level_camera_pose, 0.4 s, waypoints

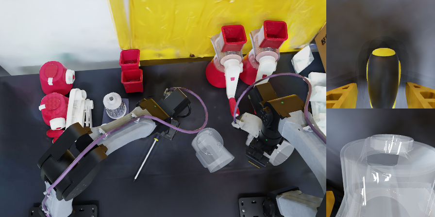R 303 880 181, 18 98 -12, 60 -1 80, 92. L 0 952 263, 10 98 19, 89 0 -46, 46. Camera 969, 0 95 32, 100 0 0
R576720295518598488560499580092 L500738316510598519589500454046

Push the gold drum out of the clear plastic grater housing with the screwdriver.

R575714296518598491560497580093 L500733315510598520589500454046
